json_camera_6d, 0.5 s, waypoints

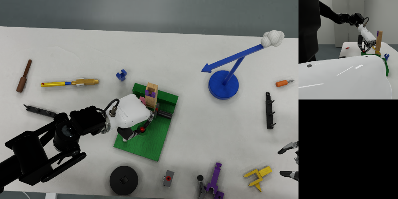R 307 147 719, -100 1 8, 2 -95 31, 38, tips -42 126 185, -41 181 195, -48 131 147, -67 136 137, -87 143 129. L -19 85 862, 32 54 78, 72 -67 17, 12, tips 18 116 195, 17 166 199, 28 130 154, 49 134 148, 71 139 144. Camera 956, 0 -30 -96
{"right": {"position": [0.307, 0.147, 0.719], "rotation": [-0.077, -0.307, -0.949, 0.016, -0.952, 0.307], "gripper": 0.038, "thumb": [-0.042, 0.126, 0.185], "index": [-0.041, 0.181, 0.195], "middle": [-0.048, 0.131, 0.147], "ring": [-0.067, 0.136, 0.137], "little": [-0.087, 0.143, 0.129]}, "left": {"position": [-0.019, 0.085, 0.862], "rotation": [-0.616, -0.510, 0.601, 0.722, -0.671, 0.171], "gripper": 0.012, "thumb": [0.018, 0.116, 0.195], "index": [0.017, 0.166, 0.199], "middle": [0.028, 0.130, 0.154], "ring": [0.049, 0.134, 0.148], "little": [0.071, 0.139, 0.144]}}

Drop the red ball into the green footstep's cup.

{"right": {"position": [0.307, 0.147, 0.719], "rotation": [-0.076, -0.306, -0.949, 0.016, -0.952, 0.306], "gripper": 0.045, "thumb": [-0.042, 0.126, 0.185], "index": [-0.042, 0.180, 0.195], "middle": [-0.048, 0.131, 0.147], "ring": [-0.067, 0.136, 0.137], "little": [-0.087, 0.143, 0.129]}, "left": {"position": [-0.018, 0.085, 0.863], "rotation": [-0.612, -0.516, 0.599, 0.725, -0.668, 0.166], "gripper": 0.026, "thumb": [0.018, 0.114, 0.195], "index": [0.017, 0.169, 0.199], "middle": [0.028, 0.130, 0.154], "ring": [0.049, 0.134, 0.148], "little": [0.071, 0.139, 0.144]}}
